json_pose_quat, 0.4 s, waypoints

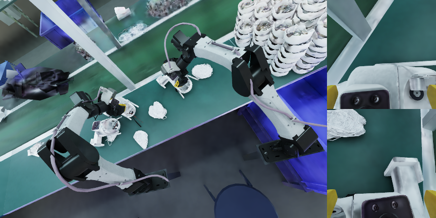R 463 48 103, -3 74 -68, 93 27 25, 93. L 435 372 111, 52 -42 -74, -74 -65 -14, 93. Camera 6 6 719, 43 18 -89, -22 -93 -29
{"right": {"position": [0.463, 0.048, 0.103], "rotation": [0.238, -0.509, -0.760, -0.325], "gripper": 0.093}, "left": {"position": [0.435, 0.372, 0.111], "rotation": [0.083, 0.840, -0.408, 0.347], "gripper": 0.093}}

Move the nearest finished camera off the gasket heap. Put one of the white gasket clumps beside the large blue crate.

{"right": {"position": [0.438, 0.074, 0.133], "rotation": [0.210, -0.601, -0.702, -0.319], "gripper": 0.094}, "left": {"position": [0.415, 0.418, 0.151], "rotation": [0.070, 0.885, -0.329, 0.321], "gripper": 0.094}}
